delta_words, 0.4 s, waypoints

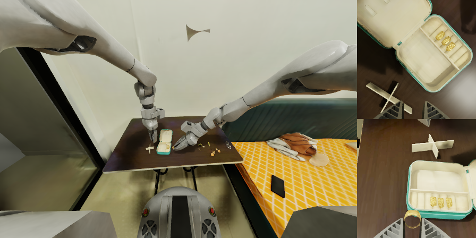R -10 513 470, -66 75 3, 0 -4 100, 16. L -159 466 493, -1 100 1, 68 1 -73, 20. Base. Camera 580, 1 52 85, 100 -1 0

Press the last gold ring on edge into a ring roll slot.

R left 15 up 8 away 5 tipaway 6 cw 23 tipleft 19 close 6 L right 48 up 2 near 4 tipright 1 open 1 B500500500
